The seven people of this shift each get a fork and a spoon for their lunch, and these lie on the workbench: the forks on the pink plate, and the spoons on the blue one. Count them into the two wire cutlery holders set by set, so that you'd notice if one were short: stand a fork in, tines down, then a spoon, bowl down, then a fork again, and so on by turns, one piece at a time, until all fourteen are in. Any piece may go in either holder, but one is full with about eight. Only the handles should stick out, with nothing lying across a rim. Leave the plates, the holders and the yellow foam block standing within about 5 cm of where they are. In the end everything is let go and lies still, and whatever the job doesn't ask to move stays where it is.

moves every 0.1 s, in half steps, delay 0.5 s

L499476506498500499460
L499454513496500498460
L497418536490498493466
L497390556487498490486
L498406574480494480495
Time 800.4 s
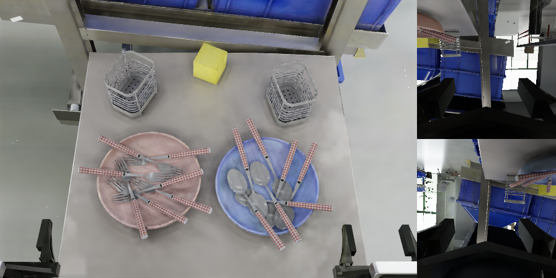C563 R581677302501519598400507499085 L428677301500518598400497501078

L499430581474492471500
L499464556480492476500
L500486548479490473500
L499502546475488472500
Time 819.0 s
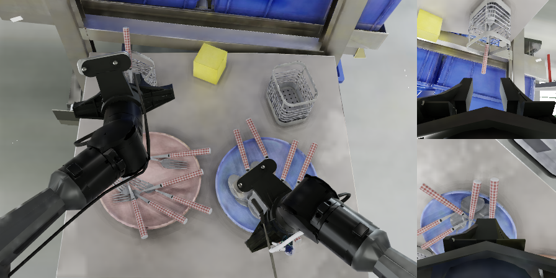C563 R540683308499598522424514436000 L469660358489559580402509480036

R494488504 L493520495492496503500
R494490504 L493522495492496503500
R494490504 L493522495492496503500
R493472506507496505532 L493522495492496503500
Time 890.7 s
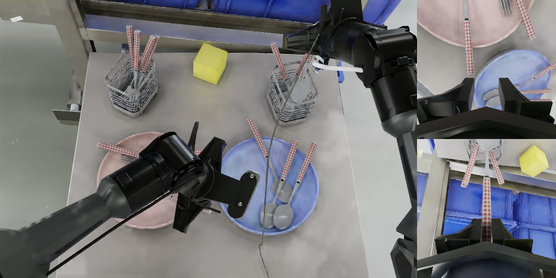C563 R553640379485566574402497482011 L512682318523596514542477588032

R502486501 L491508491496500505500
L495504496
R502504501
R502504501
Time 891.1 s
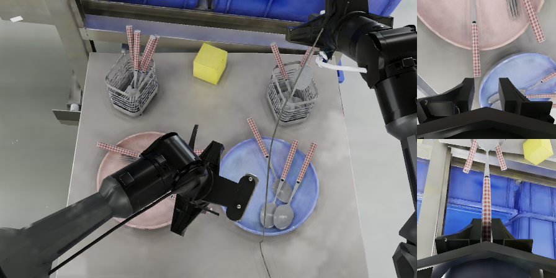C563 R554630379485557581402499482011 L509685316517598509543484589032

R500504500
R500504500
R500504500
R500504500
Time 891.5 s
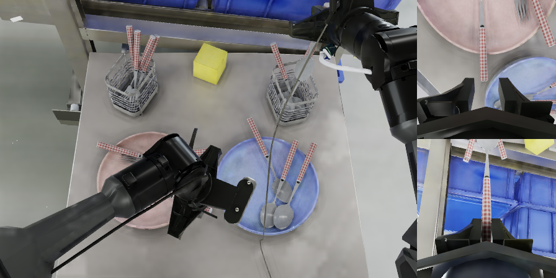C563 R554629379485555582402499482011 L509686315515599508543486589032

R500504500
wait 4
R501530503 L502518501498498504500
R501560503497500501490 L504540502496500505500
R501580503 L505546504496500505500
R504584502 L507548505
R504578500 L506540507499500502500
R505576498 L506534507
R507576499 L506530507499500502500
R506558501 L506524507
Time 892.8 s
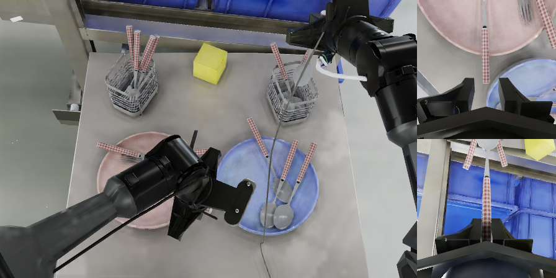C563 R554638380485557581402499482011 L508689314513599506543489589032

R508548501 L504524506
R508540501 L504522506
R505530502 L502522505
R505520502 L503520503
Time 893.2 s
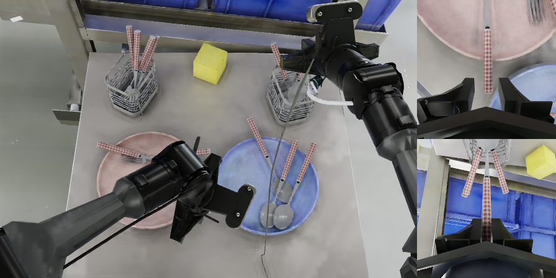C563 R554653379485558580402499482011 L509695315512599505544490590032

R505510504502502501522 L502514505
R503508503500502500522 L502510505
R507500490500502500517 L502508505500500500468
R506494476 L502508505500500500468
